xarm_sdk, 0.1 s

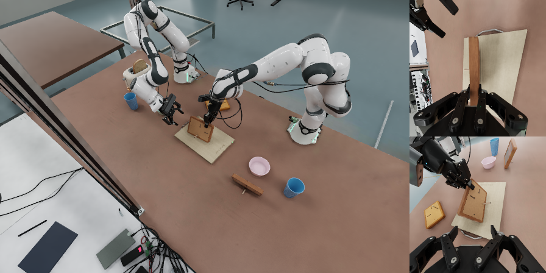R 446 -141 133, -33 55 -77, 94 24 -23, 87. L 376 20 120, 48 -2 -88, -88 0 -48, 23. Camera 1017 493 1056, -48 -37 -80, -60 80 -1
right.set_servo_cartesian([446.4, -140.5, 132.8, -163.0, -36.8, 94.2])
right.set_gripper_position(829)
left.set_servo_cartesian([375.9, 20.0, 119.6, -151.1, -1.1, -90.3])
left.set_gripper_position(224)

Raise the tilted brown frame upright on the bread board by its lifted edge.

right.set_servo_cartesian([440.2, -156.1, 144.0, -170.1, -38.1, 94.0])
right.set_gripper_position(823)
left.set_servo_cartesian([393.9, 11.6, 122.7, -161.7, -3.0, -89.9])
left.set_gripper_position(4)
